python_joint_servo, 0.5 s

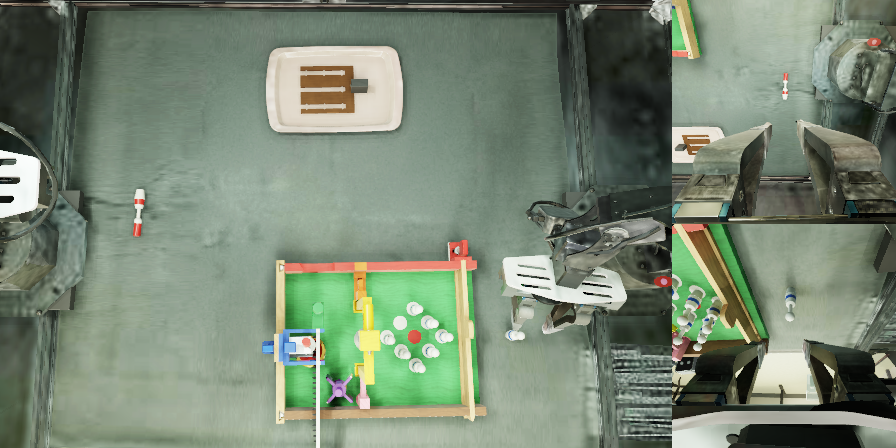R joints 2 -31 61 36 57 80, -116 -286 106, -49 11 -86, -13 -99 -5, 36. L joints -3 -32 9 0 112 87, 0 295 338, 1 -1 -100, 0 100 -1, 20. Camera -116 -4 858, 18 -2 -98, 0 -100 2
right.servo_j([0.037, -0.539, 1.056, 0.626, 0.990, 1.399])
right.gripper.move(0.036)
left.servo_j([-0.047, -0.554, 0.154, 0.006, 1.947, 1.522])
left.gripper.move(0.020)

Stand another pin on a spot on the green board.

right.servo_j([0.066, -0.451, 1.088, 0.661, 0.923, 1.344])
right.gripper.move(0.037)
